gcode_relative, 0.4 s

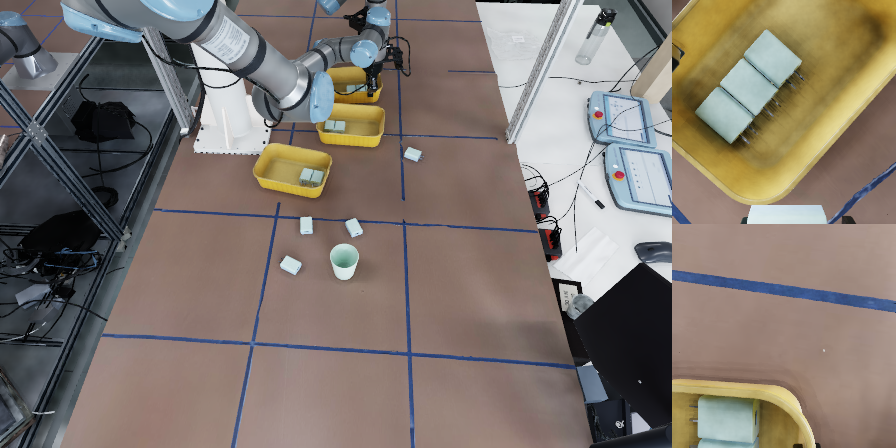R 484 160 54, -2 10 -99, 16 -98 -11, 8. L 486 332 105, 0 1 -100, -75 66 1, 62. Camera 440 -1126 1017, -4 57 -82, 100 6 -1

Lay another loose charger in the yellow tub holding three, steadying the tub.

T1 G91 G1 X0.0 Y0.0 Z0.0 A0.0 B0.0 C0.0 S0.2
T2 G91 G1 X-72.0 Y-64.8 Z-1.6 A-0.4 B0.0 C-28.5 S43.8
